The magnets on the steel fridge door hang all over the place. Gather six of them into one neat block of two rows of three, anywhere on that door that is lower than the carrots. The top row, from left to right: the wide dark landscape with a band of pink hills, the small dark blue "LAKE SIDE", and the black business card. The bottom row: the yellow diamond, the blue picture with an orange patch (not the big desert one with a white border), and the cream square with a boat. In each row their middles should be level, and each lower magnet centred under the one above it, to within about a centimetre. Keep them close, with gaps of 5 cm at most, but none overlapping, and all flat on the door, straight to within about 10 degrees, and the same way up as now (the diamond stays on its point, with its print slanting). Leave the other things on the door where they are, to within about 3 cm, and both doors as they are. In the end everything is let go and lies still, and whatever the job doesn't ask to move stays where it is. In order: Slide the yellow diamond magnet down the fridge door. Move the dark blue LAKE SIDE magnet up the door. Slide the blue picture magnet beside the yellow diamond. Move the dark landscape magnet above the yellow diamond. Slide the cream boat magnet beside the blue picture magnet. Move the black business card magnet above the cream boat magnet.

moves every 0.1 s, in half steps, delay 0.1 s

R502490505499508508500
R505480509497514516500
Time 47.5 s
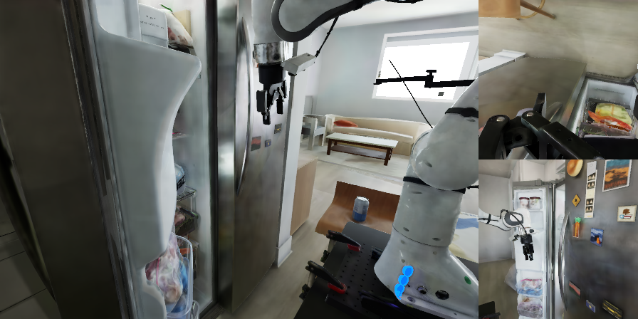C517 R527526430515596523446527420088e624452358

R512460518495528533500
R516440524494538545500
R525416534491552561500
R530402541490562574500
R533392545485570581500
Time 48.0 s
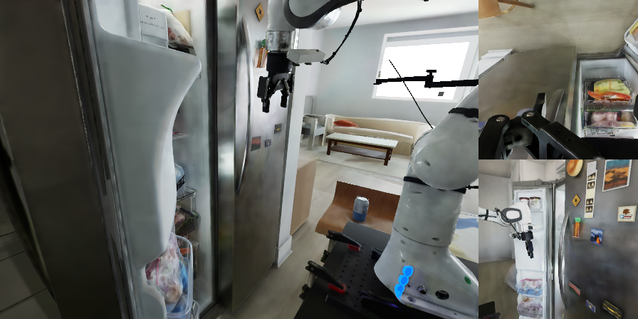C517 R528515437493598517423505436088e630454354

R533390545484572584500
R530390547479572585500
R526390550477572584500
R523388553474570582500
R521388557471568583500
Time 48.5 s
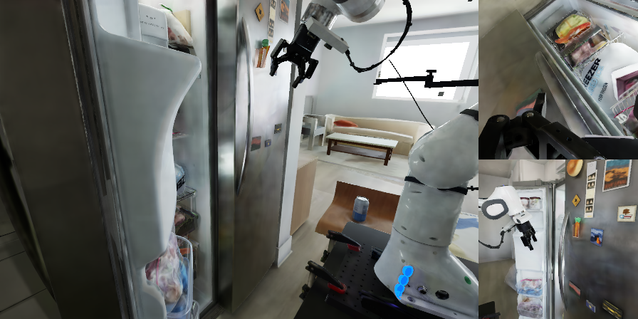C517 R533495447454587517413459473088e641460346

R517384562467566582500
R518382566465564583500
R515380572462562584500
R513378577461560586500
R509376582460558585500
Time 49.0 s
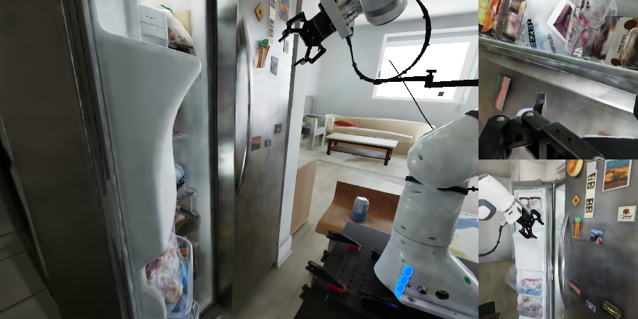C517 R535472460423557529446418517088e646463343

R504374587459556587500
R492370595458552589500
R484368604457548590500
R472378607460542583500
R462386610463536576500
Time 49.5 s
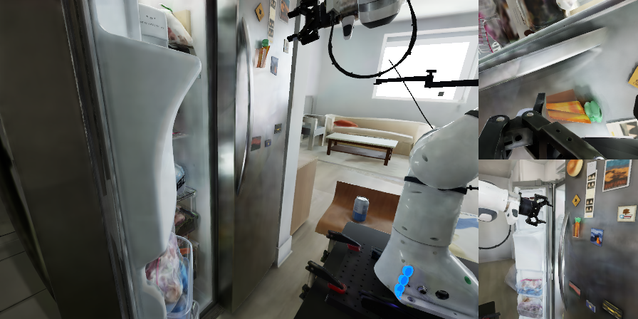C517 R536448476415518550509412547088e647462348

R452406601472526555500
R449422594482516538500
R459442576491510520500
R469454563498506510500
R482466542500504504500
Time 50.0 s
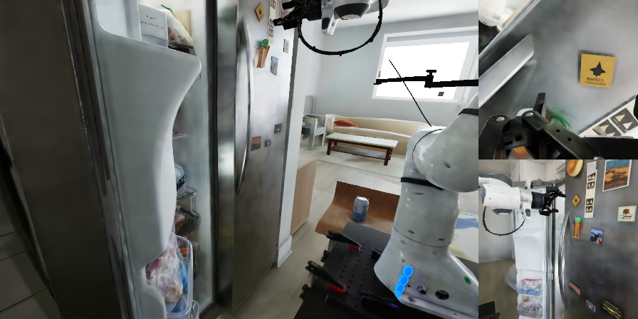C517 R529435491419502559539427556088e642457364

R490474528
R495478517
R499482513
R500484511
R500486511
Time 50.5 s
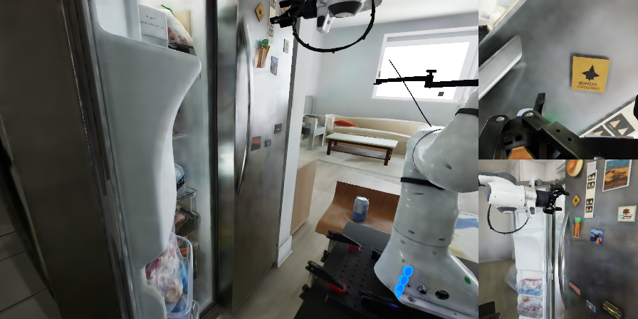C517 R528433494420502560540427555088e638455366

R499488508
R496492505
R495496502
hold
hold
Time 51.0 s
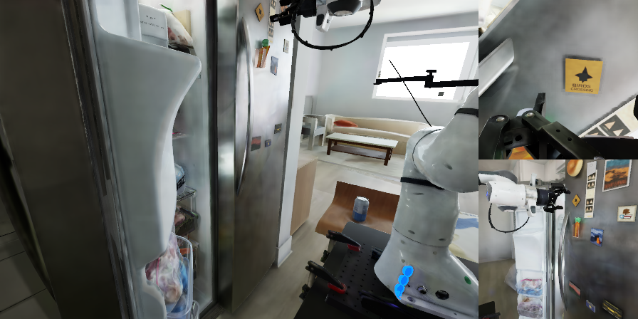C517 R527432495420500560542428555088e638455367

hold
hold
hold
hold
hold
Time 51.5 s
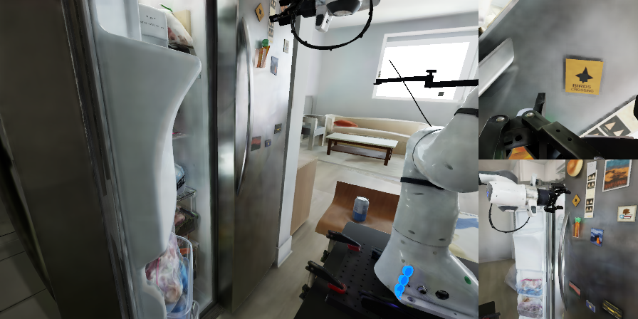C517 R527432495420501560541428555088e637455367

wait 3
R494500504
R485498509
R469496522
R455494535499500502500
R447496543
R444496546
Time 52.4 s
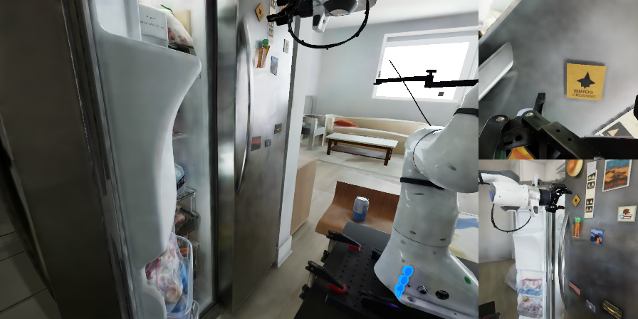C517 R524431497420500559542428556088e636454370

R452494541
R461492536
R473492528
R482494523
R491496516
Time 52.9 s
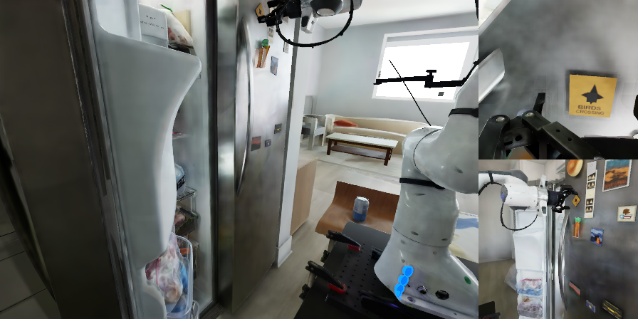C517 R517431502420500560542428556088e628452375

R495496513
R496498509
R497498507
R497500507
R497502507
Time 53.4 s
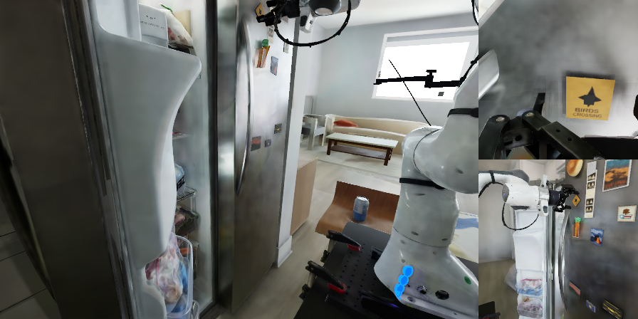C517 R516430503420500560542428555088e627452375

R496502505
R497502503
hold
hold
hold
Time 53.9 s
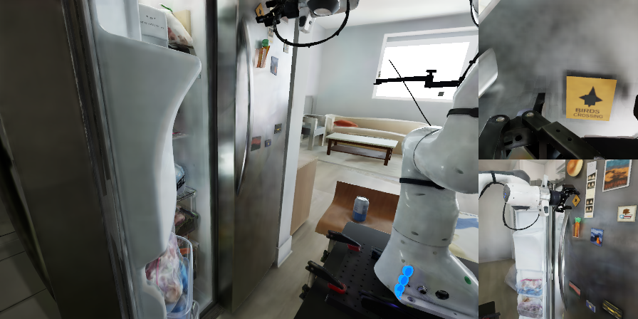C517 R515431503420500560542428555088e626452376

hold
hold
R500500500497500501460
R500500500497500501460
R500500500497500501460
R502500501497500501460
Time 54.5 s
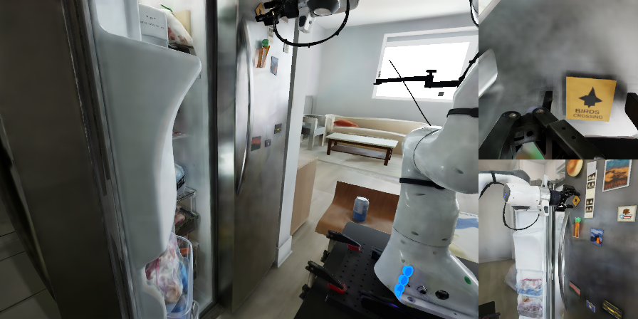C517 R515431503420500560542428555069e626452376

R502500501497500501468
R502500501497500501478
R502500501500500500484
R502500501500500500484
R509500495500500500484
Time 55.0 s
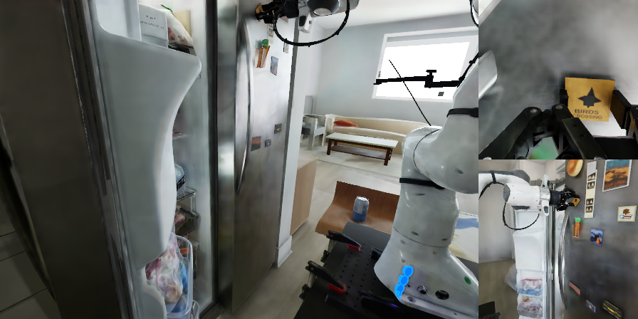C517 R515430503420500560542429556047e626452375

R515500489
R532502477
R548502464
R566530452
R579556442
R577604448
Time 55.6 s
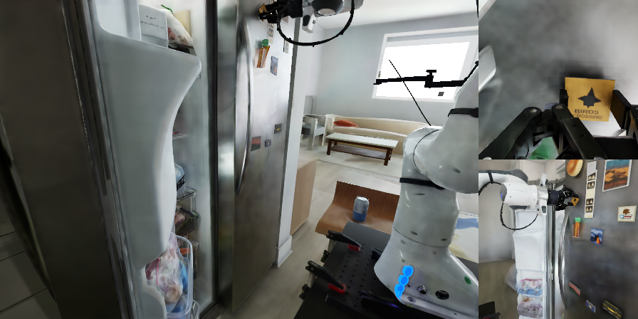C517 R520431502421500561543430557047e630453374

R566634456
R543620464504496495490
R528640475502496494490
R521658485502496494490
R512684497505496493490
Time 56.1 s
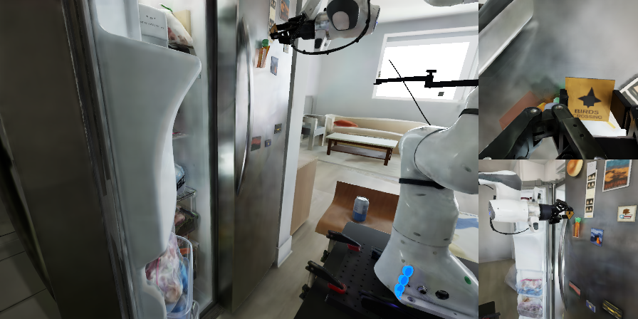C517 R530450499421499561544431557047e643457374

R512698507505496493490
R510704517505498493490
R504706521505500493490
R494704525505500493490
R487704529503500493490
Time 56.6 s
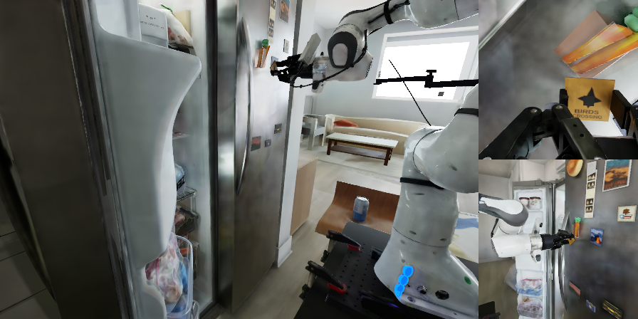C517 R533487504419498559543430557047e637455374

R482692532503500493490
R480680533503500493490
R476652531503500493490
R474632530501502492490
R471604527501502492490
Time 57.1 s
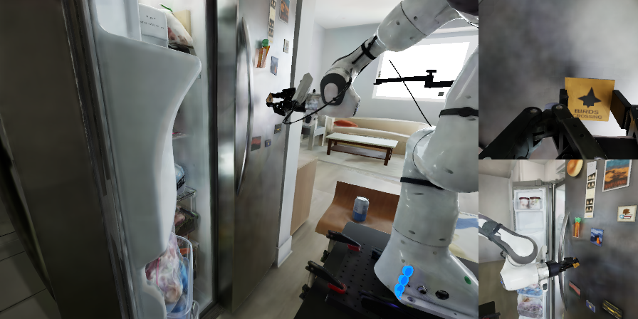C517 R531514510419498558542430557047e623452382

R470582524503502493490
R471552522503502493490
R474532521502502494490
R479518515
R481512509
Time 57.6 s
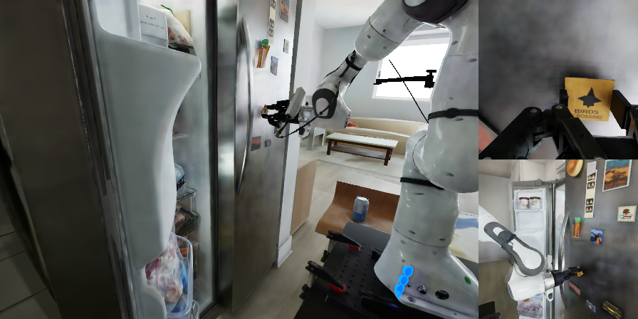C517 R527525514419499558541429557047e609453388

R484512502
R488512497
R491514496
R494516493
R495516491
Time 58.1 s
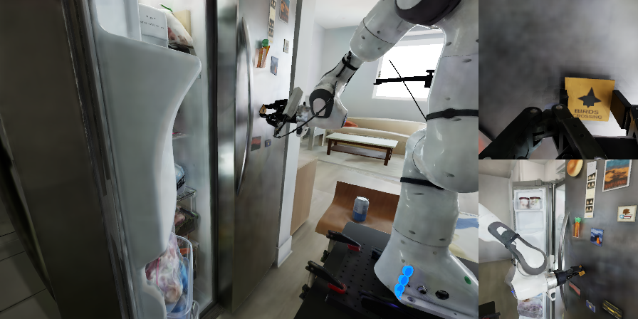C517 R525525516418499558541428556047e606453389

R497514492
R499512491
R501510492
R503508493
R502506494
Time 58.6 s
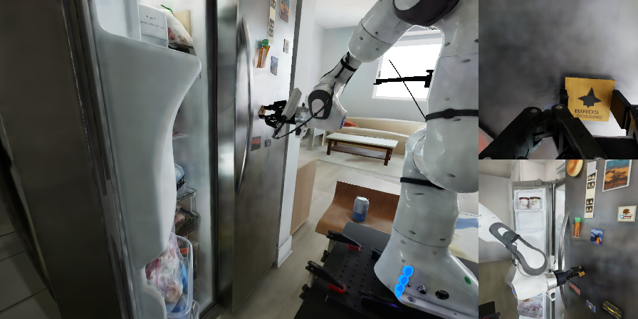C517 R524526515419500558541428557047e605453389

R504502495
R503498497
R503496497
R503494497
R502494496
R502494496
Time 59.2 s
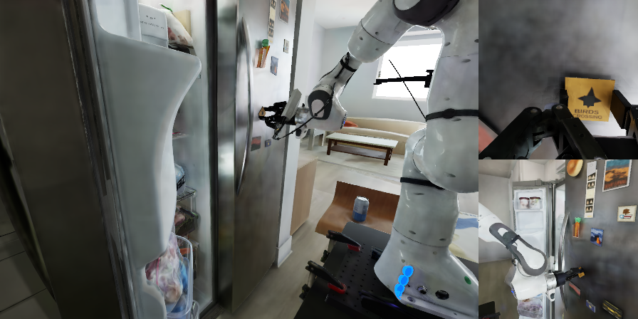C517 R524527515419501559540428557047e605453389

R502496496
hold
hold
hold
hold
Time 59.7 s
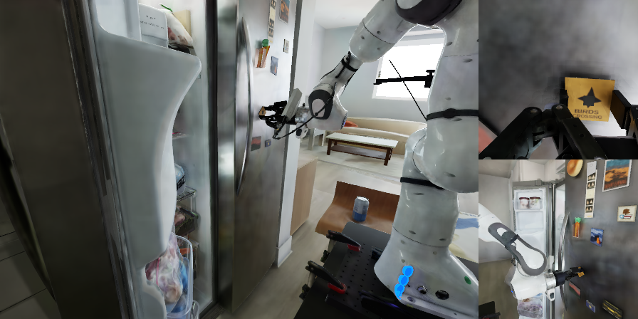C517 R525526515419500559541428556047e606453389

hold
hold
R499500502500500500540
R499500502500500500540
R499500502500500500540
R498498504502500501530
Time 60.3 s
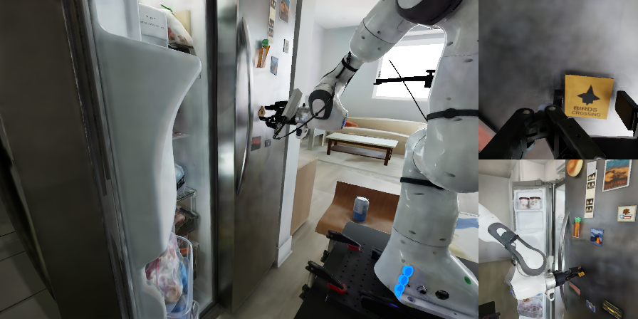C517 R525527514419500559541428557063e606453389

R506504502500500500521
R513512499499500502511
R522530505490498509500
R531544509480498516500
R534566521467496527500
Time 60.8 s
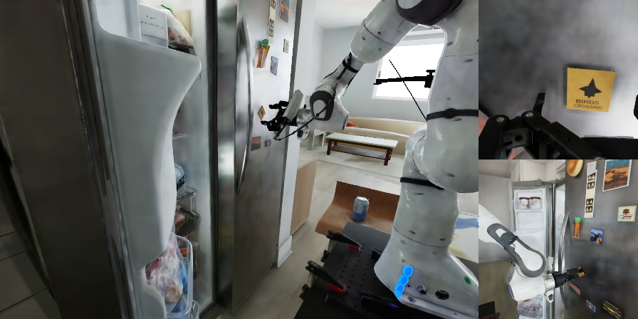C517 R527529514420501559542430558088e606453390

R534588532455494533500
R531616546444492539500
R527638555436492542500
R518642560436490542500
R509638565437490541500
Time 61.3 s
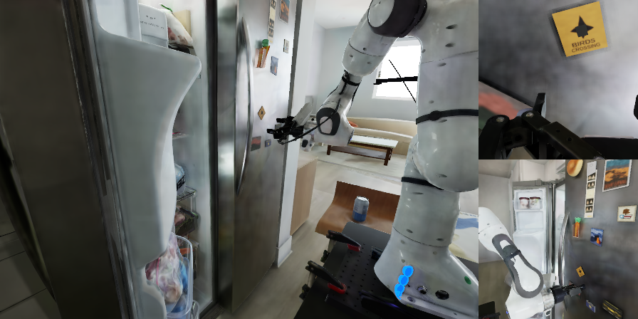C517 R536543519420499560555460573088e596457397

R497618564447490534500
R487602562455492529500
R481580555469492522500
R478562547481492514500
R477544538487492510500
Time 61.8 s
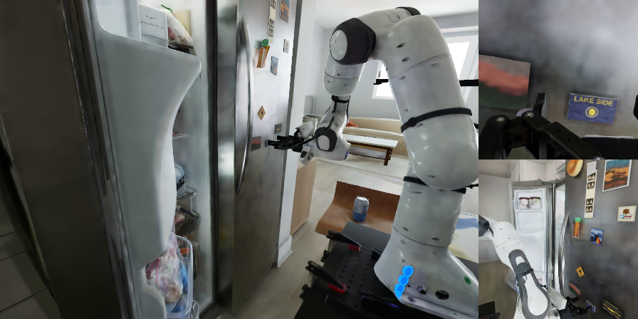C517 R538561527419501559559490580088e583468411

R476532531491492507500
R480522522493494506500
R484516517495494507500
R488514512495494507500
R489514511493494506500
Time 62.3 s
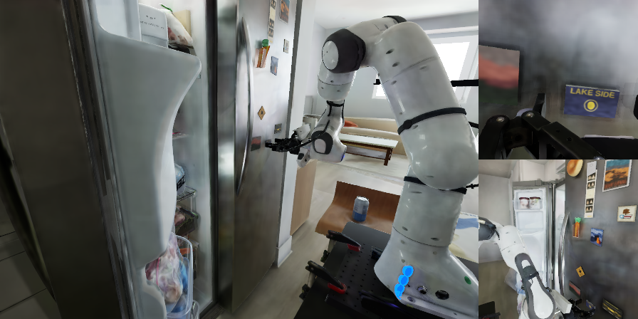C517 R536564530419501558558492581088e579472414

R490514509493494506500
R490514509493494506500
R491514507496494505500
R494512504
R495508502
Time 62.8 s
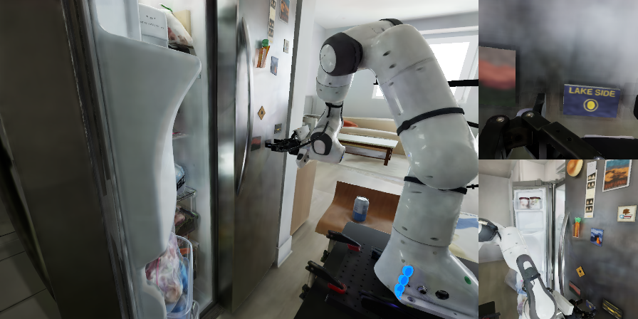C517 R535565531418500557557495582088e579473416

hold
R499496497
R500494496
R502496496
R502496496
R502496496
R502496496
R502496496
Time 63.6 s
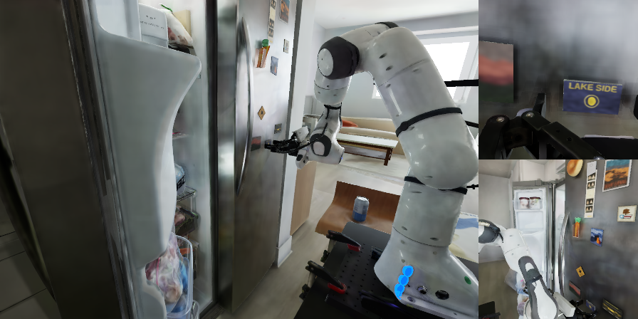C517 R535566532417500556556496583088e578475417

R502494496
R502494496
R502496496
R502498496
R502500496
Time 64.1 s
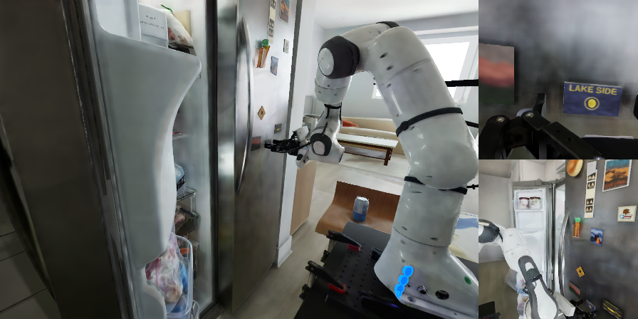C517 R535565532417500556556496583088e578474417

R502502496
R502502496
R502502496500502500460
R502502496500502500460
R501500498500502500460
R500500500500502500467
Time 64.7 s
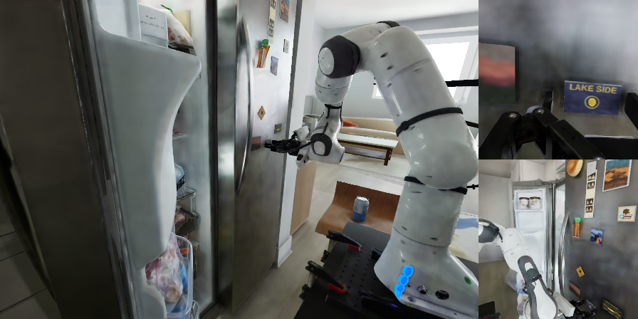C517 R535566531417500556556496583069e578474417

R497500501500502500477
R497500501501500498485
R497500501501500498485
R497500501501500498485
R503500497
R510500491
R523486486
R535472478
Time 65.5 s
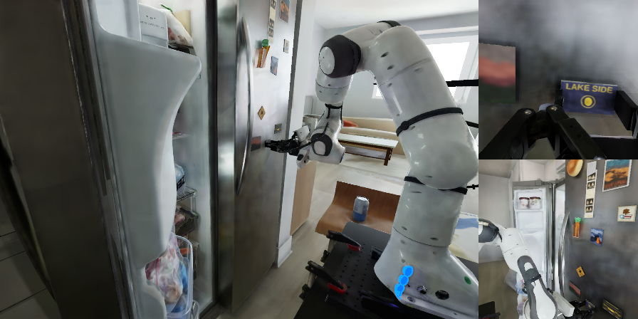C517 R535565531417500556556496583056e579473416

R544440479
R551412483
R550376489
R543350490
R528326495
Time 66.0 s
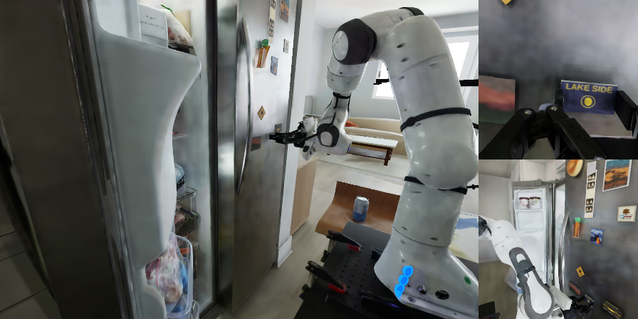C517 R541552530417500556556494583056e587466410

R518314499494500504490
R507322503494498504490
R502334510495498502490
R497364518
R490390524
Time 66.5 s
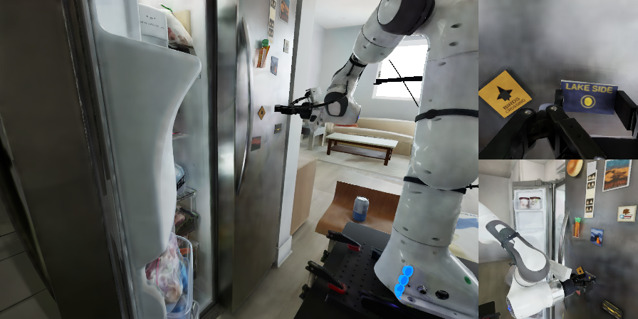C517 R544519530417499556556494583056e604455395

R479424528494500499490
R470448531494498499490
R465476531494498499490
R465494531494498498490
R472506529493500497490
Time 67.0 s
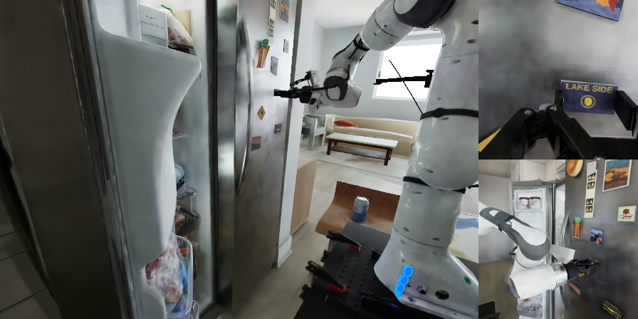C517 R542504532417497556556494583056e609453390

R478512532493500497490
R483512530493500497490
R487510529494500498490
R491510527494500498490
R492510525
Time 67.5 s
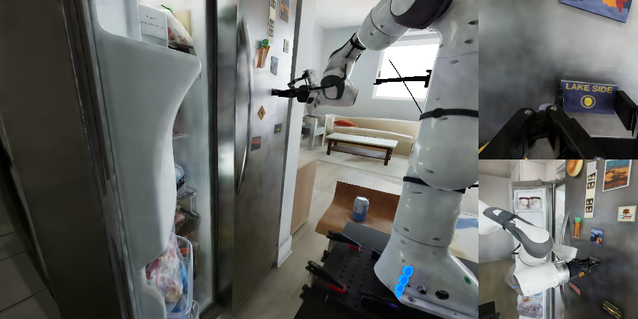C517 R540504533417498555555494583056e607454391

R492508525494500499490
R492508525494500499490
R493508521
R496508516
R502506510
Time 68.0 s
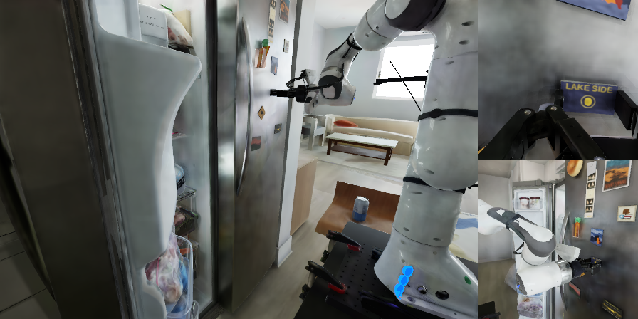C517 R538504535417499555555496583056e605454393

R501506509
R501506507
R499504506
R499504506
R500504504
R498504504
R498504504
R498504504
R498504504
R498502504
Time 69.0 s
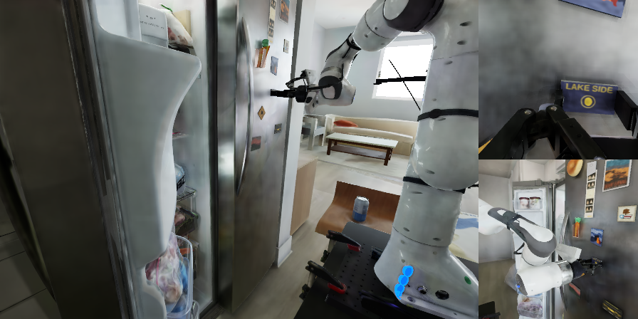C517 R539505536417500555555496583056e605454393

R498502504
R497502503
R497502503
R498502504
R497502503501500498532
R497502503501500498532
R497502503501500498532
R498502499500500500522
R507492490499500502512
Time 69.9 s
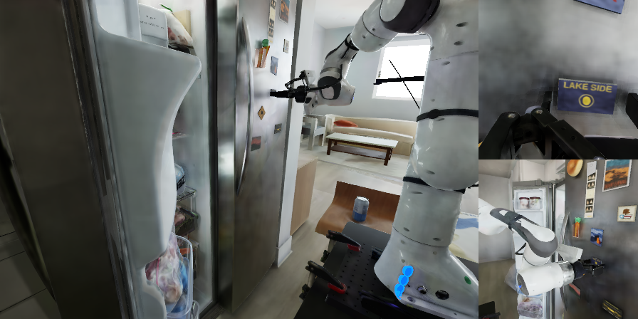C517 R538506537417501555555495583081e604455394

R516484483
R521462476
R521442470498500506500
R519412467495500507500
R514388462494500508500
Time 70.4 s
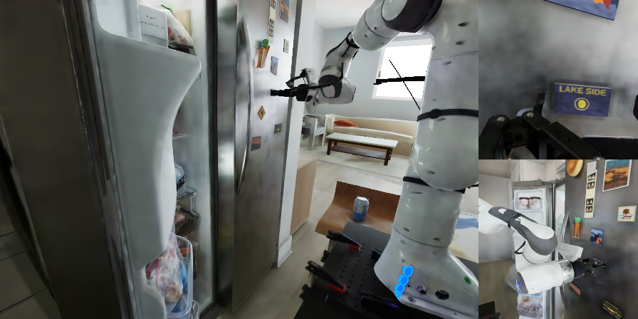C517 R540503537417502556556497583088e605454393

R504374465494500508500
R497370466492500508500
R488386473493498506500
R483406480495498507500
R479436487
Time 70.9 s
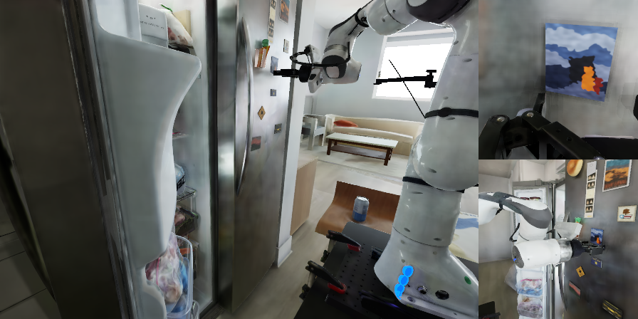C517 R540482535417500556556502583088e612452387

R479460493
R483480495
R486490496
R491496496
R495498496
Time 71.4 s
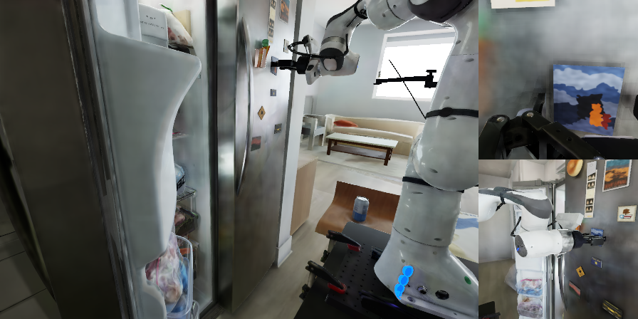C517 R536475535417499556556504583088e612452386

R498498495
R499498493
R499498493
R499498493
R499498491
R501496492
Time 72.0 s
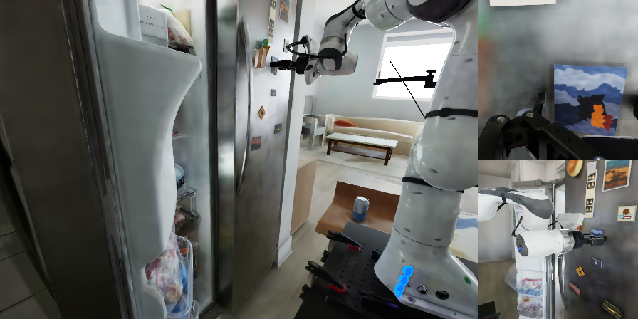C517 R536475535417500556556504583088e611452387

R505496493
R507496494
R506496496
R504498495
R501502494
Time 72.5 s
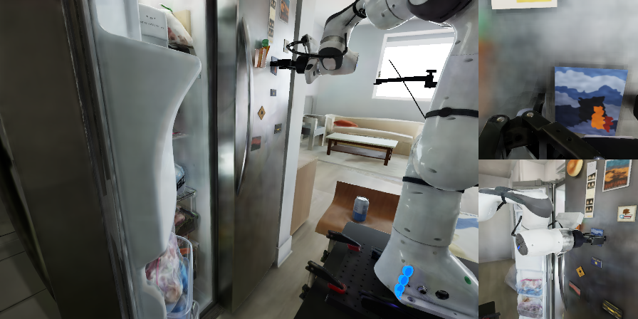C517 R536474535417500556556504583088e612452387

R500504496
R500506496
R500506496
R500504496
hold
hold
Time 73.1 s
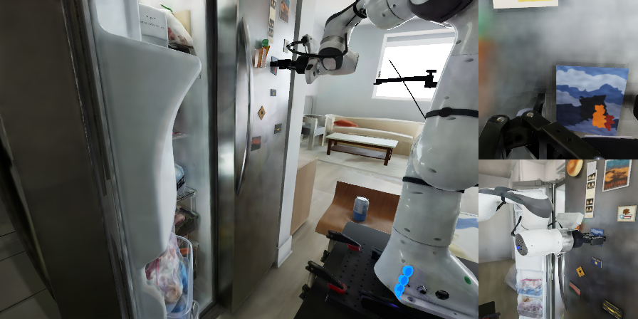C517 R536475535417500556556504583088e612452386

hold
hold
hold
R499500502501500498461
R499500502501500498461
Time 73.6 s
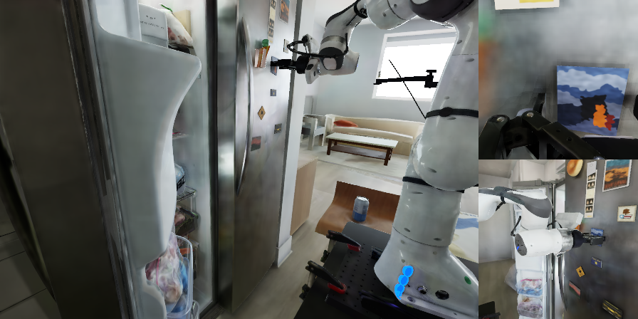C517 R536475534417500556556504583087e612452386

R499500502500500500463
R499500502500500500474
R497500501500500500484
R497500501500500500485
R497500501500500500485
hold
R503500497
R511500494
R524508484
R536514476
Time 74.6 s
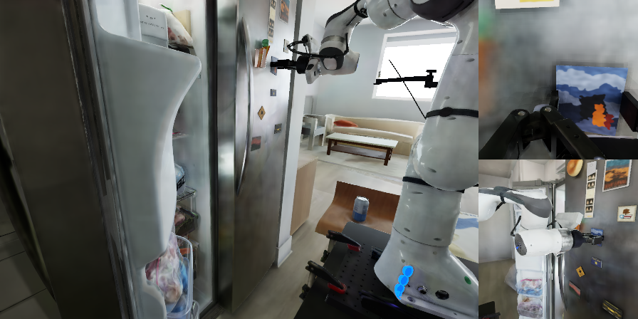C517 R536475534417500556556504583064e613452386

R546542474
R553566473
R549600477
R536620481
R524638490505500504490
